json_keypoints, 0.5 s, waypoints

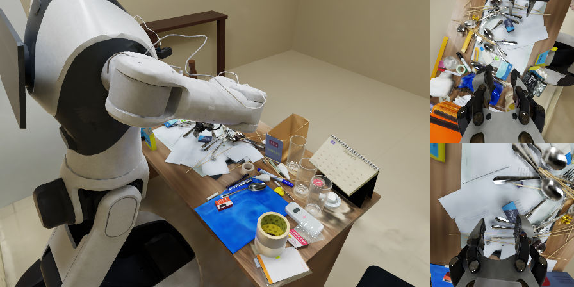R 364 101 75, -10 41 -91, 96 27 2, 63. L 341 353 211, 25 -62 -74, -93 -37 -1, 34. Camera -190 -734 784, 48 63 -61, 80 -60 0
{"right": {"points": [376.7, 51.8, 183.2, 324.6, 90.1, 74.0, 404.4, 112.5, 75.3]}, "left": {"points": [310.9, 427.8, 300.2, 316.1, 343.0, 211.1, 366.7, 363.3, 211.4]}}

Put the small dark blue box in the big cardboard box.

{"right": {"points": [405.9, 62.6, 179.7, 353.3, 88.1, 66.9, 432.4, 114.5, 66.8]}, "left": {"points": [311.1, 427.8, 300.2, 315.3, 342.8, 211.1, 367.4, 363.7, 211.4]}}
